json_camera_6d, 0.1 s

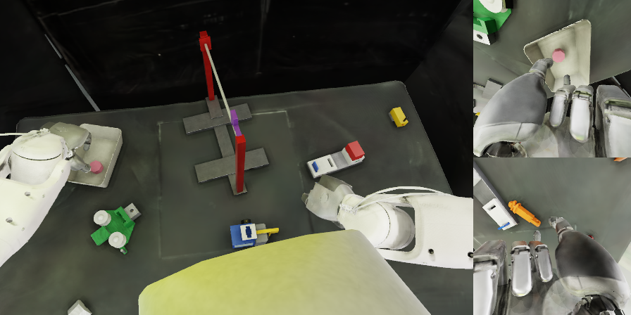R 217 118 767, 30 15 94, 64 70 -31, 34, tips -51 -74 199, -47 -116 198, -27 -77 97, -7 -79 92, 11 -86 82. L -389 0 793, -20 42 89, -25 -90 37, 41, tips -51 68 197, -51 119 197, -27 78 98, -5 80 94, 13 86 84. Camera 800, 0 -42 -91
{"right": {"position": [0.217, 0.118, 0.767], "rotation": [0.710, -0.696, -0.110, 0.639, 0.702, -0.315], "gripper": 0.034, "thumb": [-0.051, -0.074, 0.199], "index": [-0.047, -0.116, 0.198], "middle": [-0.027, -0.077, 0.097], "ring": [-0.007, -0.079, 0.092], "little": [0.011, -0.086, 0.082]}, "left": {"position": [-0.389, 0.000, 0.793], "rotation": [-0.947, 0.147, -0.284, -0.249, -0.897, 0.366], "gripper": 0.041, "thumb": [-0.051, 0.068, 0.197], "index": [-0.051, 0.119, 0.197], "middle": [-0.027, 0.078, 0.098], "ring": [-0.005, 0.080, 0.094], "little": [0.013, 0.086, 0.084]}}

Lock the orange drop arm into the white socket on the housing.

{"right": {"position": [0.217, 0.089, 0.784], "rotation": [0.592, -0.768, -0.244, 0.712, 0.640, -0.287], "gripper": 0.036, "thumb": [-0.051, -0.074, 0.199], "index": [-0.047, -0.115, 0.198], "middle": [-0.027, -0.077, 0.097], "ring": [-0.007, -0.079, 0.092], "little": [0.011, -0.086, 0.081]}, "left": {"position": [-0.389, 0.000, 0.794], "rotation": [-0.947, 0.147, -0.284, -0.249, -0.896, 0.367], "gripper": 0.043, "thumb": [-0.051, 0.069, 0.197], "index": [-0.050, 0.118, 0.196], "middle": [-0.027, 0.078, 0.098], "ring": [-0.005, 0.079, 0.094], "little": [0.013, 0.086, 0.084]}}
